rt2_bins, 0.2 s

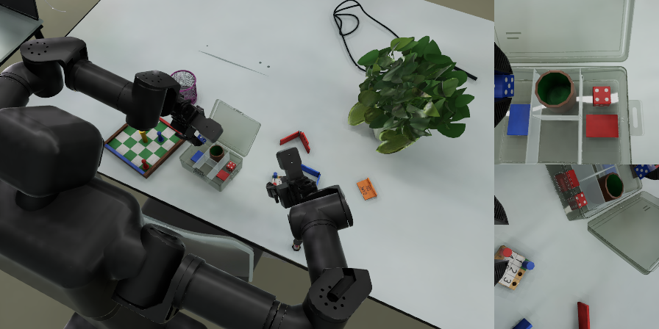R 426 -297 93, 40 53 -75, 79 -61 -1, 32. L 469 -29 96, 26 -10 -96, -94 18 -28, 22. Camera -166 -492 1236, 46 23 -86, 44 -90 0

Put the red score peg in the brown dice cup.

0 130 125 127 127 129 127 169 130 129 127 132 124 130 224
